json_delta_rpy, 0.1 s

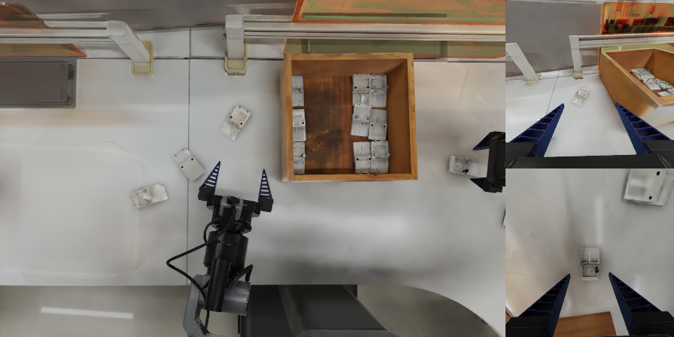R 360 -383 56, -1 -7 -100, -99 12 0, 76. L 342 215 120, 95 -16 -27, -17 -99 0, 103. Camera 303 204 952, 5 -2 -100, 0 -100 2

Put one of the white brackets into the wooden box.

{"right": {"position": {"x": 0.4, "y": 1.4, "z": -5.7}}}
